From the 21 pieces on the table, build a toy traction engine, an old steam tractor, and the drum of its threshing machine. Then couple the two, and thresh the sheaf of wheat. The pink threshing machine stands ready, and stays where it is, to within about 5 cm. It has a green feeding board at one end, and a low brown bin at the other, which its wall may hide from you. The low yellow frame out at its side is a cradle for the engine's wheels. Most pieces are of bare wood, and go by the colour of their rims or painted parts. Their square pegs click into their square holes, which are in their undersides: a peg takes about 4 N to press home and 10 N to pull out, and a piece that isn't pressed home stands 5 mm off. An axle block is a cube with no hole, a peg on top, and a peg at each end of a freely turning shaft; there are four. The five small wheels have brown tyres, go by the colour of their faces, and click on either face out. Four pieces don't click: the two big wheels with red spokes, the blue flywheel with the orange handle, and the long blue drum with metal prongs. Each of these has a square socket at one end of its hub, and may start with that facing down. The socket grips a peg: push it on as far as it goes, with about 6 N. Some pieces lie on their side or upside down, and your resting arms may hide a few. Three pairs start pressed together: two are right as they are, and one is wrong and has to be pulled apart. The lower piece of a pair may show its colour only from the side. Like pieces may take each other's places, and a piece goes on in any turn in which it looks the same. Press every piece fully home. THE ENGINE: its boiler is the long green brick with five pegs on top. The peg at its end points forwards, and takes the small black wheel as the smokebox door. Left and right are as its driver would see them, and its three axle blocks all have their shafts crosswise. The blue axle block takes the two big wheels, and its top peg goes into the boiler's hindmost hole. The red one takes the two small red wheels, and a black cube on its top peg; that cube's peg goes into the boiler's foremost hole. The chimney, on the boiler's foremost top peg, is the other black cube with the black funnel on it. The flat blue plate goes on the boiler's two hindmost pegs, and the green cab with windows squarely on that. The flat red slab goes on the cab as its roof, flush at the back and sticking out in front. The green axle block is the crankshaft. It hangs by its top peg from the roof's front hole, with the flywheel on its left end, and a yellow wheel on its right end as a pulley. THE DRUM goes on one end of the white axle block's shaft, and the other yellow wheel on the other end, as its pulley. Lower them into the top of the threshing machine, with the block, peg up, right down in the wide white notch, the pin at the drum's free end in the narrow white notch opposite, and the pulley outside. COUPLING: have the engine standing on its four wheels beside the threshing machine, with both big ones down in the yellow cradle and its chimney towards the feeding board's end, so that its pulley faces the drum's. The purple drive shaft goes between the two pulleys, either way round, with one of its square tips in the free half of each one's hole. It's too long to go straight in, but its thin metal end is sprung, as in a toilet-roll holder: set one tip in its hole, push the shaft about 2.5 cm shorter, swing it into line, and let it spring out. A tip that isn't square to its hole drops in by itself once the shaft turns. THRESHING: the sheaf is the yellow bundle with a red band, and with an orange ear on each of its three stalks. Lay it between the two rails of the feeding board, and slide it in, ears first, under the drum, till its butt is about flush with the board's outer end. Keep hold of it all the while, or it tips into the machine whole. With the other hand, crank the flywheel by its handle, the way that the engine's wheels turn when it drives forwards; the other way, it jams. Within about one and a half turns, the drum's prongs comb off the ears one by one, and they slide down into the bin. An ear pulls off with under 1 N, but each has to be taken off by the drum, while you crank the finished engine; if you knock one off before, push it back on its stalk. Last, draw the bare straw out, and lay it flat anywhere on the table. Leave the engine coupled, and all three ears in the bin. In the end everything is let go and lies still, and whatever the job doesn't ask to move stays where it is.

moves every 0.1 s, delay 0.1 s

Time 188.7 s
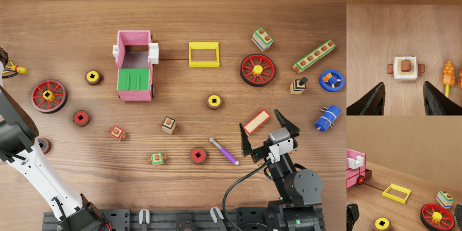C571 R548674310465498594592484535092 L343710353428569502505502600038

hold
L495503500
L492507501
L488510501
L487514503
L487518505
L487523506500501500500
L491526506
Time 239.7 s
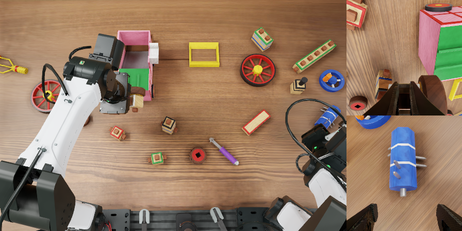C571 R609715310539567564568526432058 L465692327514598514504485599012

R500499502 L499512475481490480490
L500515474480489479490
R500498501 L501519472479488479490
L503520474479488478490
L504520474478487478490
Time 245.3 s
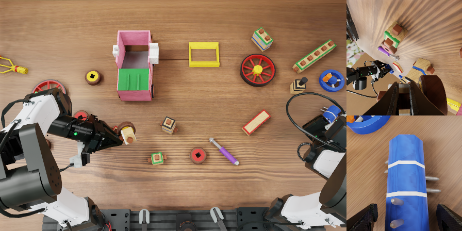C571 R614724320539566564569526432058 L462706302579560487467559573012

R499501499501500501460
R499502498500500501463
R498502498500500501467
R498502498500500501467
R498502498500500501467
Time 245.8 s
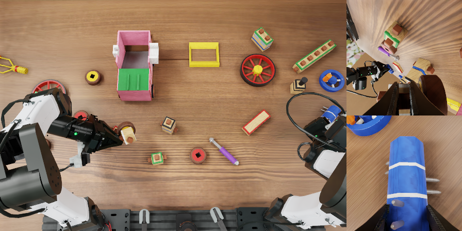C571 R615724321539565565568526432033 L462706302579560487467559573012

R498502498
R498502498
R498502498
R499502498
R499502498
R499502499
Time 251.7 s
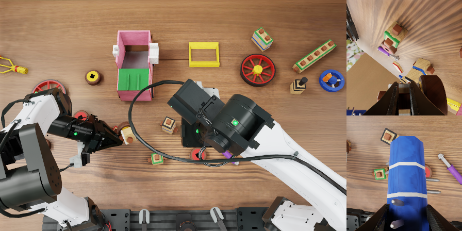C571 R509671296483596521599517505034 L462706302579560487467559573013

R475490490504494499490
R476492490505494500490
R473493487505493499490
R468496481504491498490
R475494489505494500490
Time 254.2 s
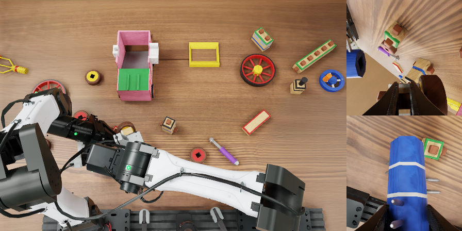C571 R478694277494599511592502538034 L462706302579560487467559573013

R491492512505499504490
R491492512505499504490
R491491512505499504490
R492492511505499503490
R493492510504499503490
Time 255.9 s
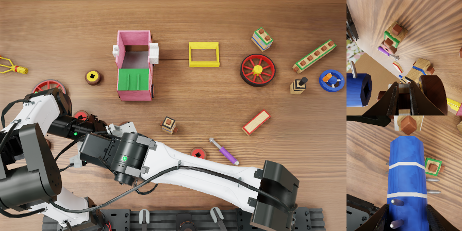C571 R474690284490598516591502541034 L462706302579560487467559573013

R500497503
R501501500
R501502500
hold
R501501500
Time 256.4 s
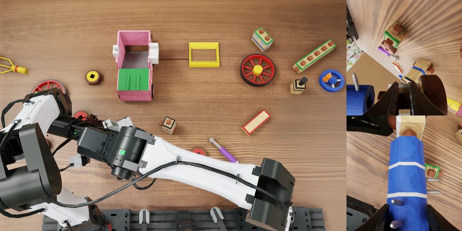C571 R473689286490598517590502543034 L462706302579560487467559573013

R501501501
hold
hold
R501501500
hold
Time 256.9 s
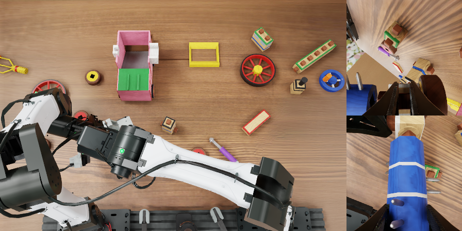C571 R473689286490598517590502543034 L462706302579560487467559573013

hold
hold
hold
hold
hold
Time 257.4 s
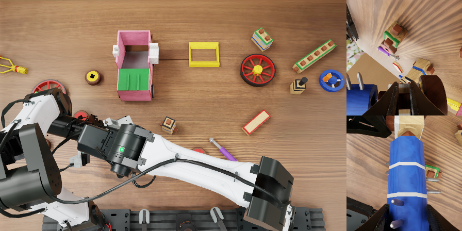C571 R473689286490598516591502542034 L462706302579560487467559573013

hold
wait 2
R501501501
R502502501499501499490
R502502501
R501502501
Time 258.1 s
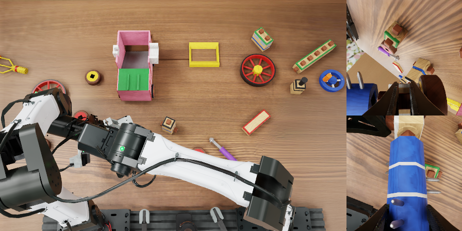C571 R473690286491598515591502542034 L462706302579560487467559573013

hold
R499500501
hold
hold
hold
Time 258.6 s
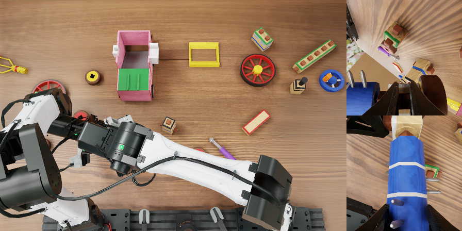C571 R473690287491599514591502542034 L462706302579560487467559573013

hold
R500499501
R500499502
R499500502
R499501502
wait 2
R499500501
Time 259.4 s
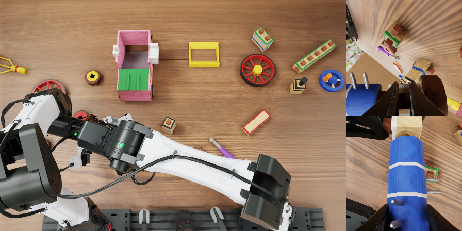C571 R473690288491599514591502542034 L462706302579560487467559573013

R499500501
R499501501
hold
R500501501
hold
R499501501
R499501502
R499502502
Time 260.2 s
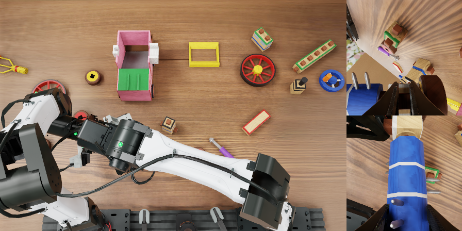C571 R472690288491599514591502542034 L462706302579560487467559573013

R499501502
R500501502
R500501502
R500501502
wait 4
R500504509502501500490 L502499498499500498490
R499507516504502499490 L505497496498500497490
R501509521506503498490 L507495494497500496490
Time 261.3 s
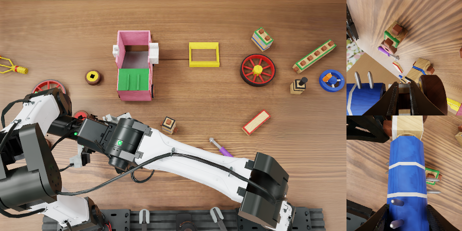C571 R472691289491599513591502542034 L462706302579560488467559574013

R503510525508504497490 L509494491496501495490
R503509523508504497490 L509494491496501495490
R504508521508503496490 L508494492497500495490
R504508521508503496490 L508494492497500495490
R504507521508503497490 L508494492497500495490
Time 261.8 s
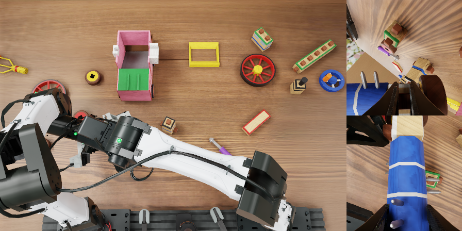C571 R472692290491599514591502542034 L462706302579559488467559573013

R504506516506503497490 L507495493497500496490
R503505511505502497490 L505496495498500497490
R503504508504502498490 L504497496498500497490
R502503506503501498490 L503498497
R502502504503501498490 L503498497498500498490
R501501502502500499490 L502499498499500499490
R501501499501500499490 L501500500
R500500497500500500490 L500501501500500500490
R500500497
R500500497
R500500497
R500500498
R501500498
R501500498
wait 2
R501500499500500500523
R501500499500500500523
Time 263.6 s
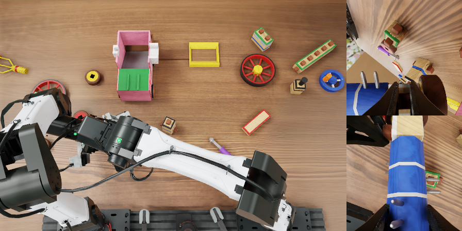C571 R472691289491599513591502542035 L462706302580559488467560573013

R501500499500500500519
hold
hold
hold
R502493496
R503485493
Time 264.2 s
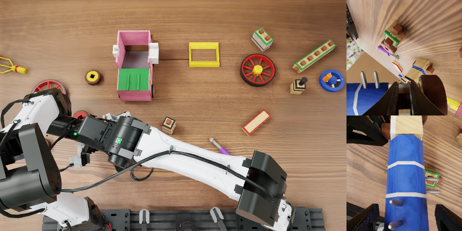C571 R472692289492599513591502542055 L462706302580559488467560573013

R505476489
R504468487
R506462491502500506500 L499498504503503501490
R512462496502500507500 L498496508506506503490
R519465499502500505500 L497494512508508505490
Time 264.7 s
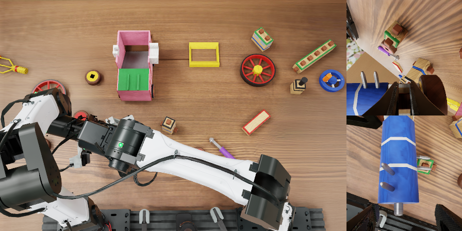C571 R476687286494599512591500542055 L462706302580559488467559573013

R524471499501500503500 L496493514510510506490
R532480499 L496493514510511507490
R540486501 L495493514511512508490
R545486502 L494493515512513508490
R531488501 L495496510509510507490
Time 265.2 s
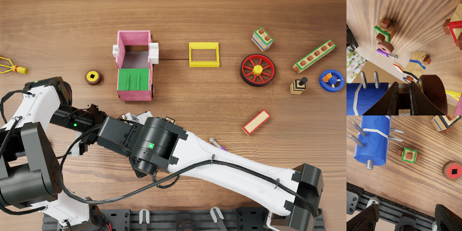C571 R487678285491599514592503540055 L462703308575565487473548583013

R531492499 L495496510509510507490
R536497497 L495495511510512508490
R543497497 L494493515512513508490
R529494498 L495495511509510507490
R514496497 L495494513510512508490
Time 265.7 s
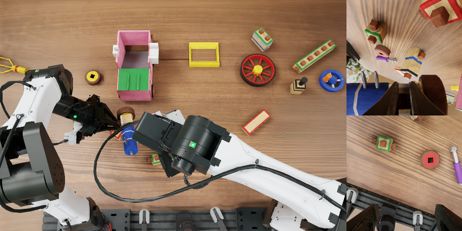C571 R502675285492599514592502539055 L461701312569571487481536592013

R504500497498498500500 L495492516513515510490
R502502498497498499500 L495489522517518511490
R502500498 L494489522518520512490
R501500498 L494489521518520513490
L494490521518520513490
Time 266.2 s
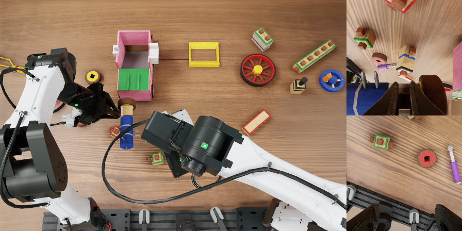C571 R504675284491599514591503541055 L460698319560579488496517598013

L495489521518520513490
L495489522518520514490
L496488523518521514490
L495488525518520514490
L496487525519520514490
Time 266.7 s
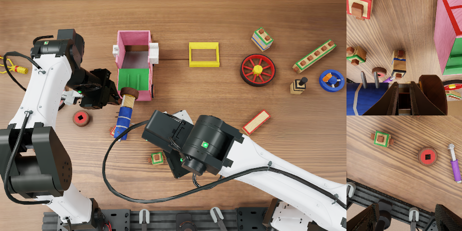C571 R505675284491599512591503542055 L461693328547588494520496598013

L496487525519520515490
L497486525519520515490
L497485527519520516490
L498485527519520516490
L498484528519520516490
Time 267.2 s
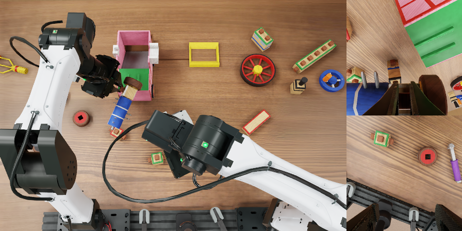C571 R505675284491599512591503542055 L463689335535594503544480588013

L499483528519519516490
L499483529520519517490
L500482529520519517490
L501481528520518517490
L502480528520518518490
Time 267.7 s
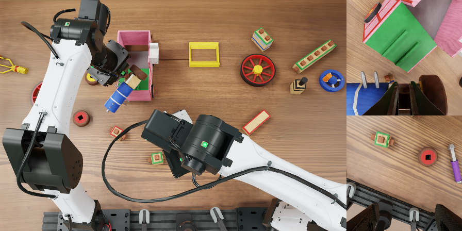C571 R504674284490599513591504542055 L466684344525595517567470568013

L502479528520518518490
L503478529520517519490
L504478530520517519490
L505478529520516519490
L505477529521516519490
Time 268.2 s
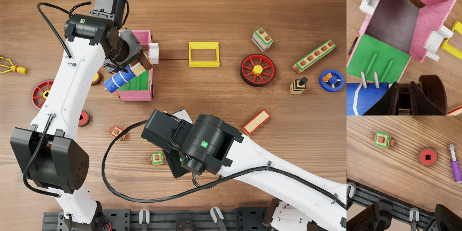C571 R504674284490599513591504542055 L471679354516593534585470543013

L506477529521515520490
L507476528521514521490
L509477527521513521490
L510479527521513521490
L510484526521512521490
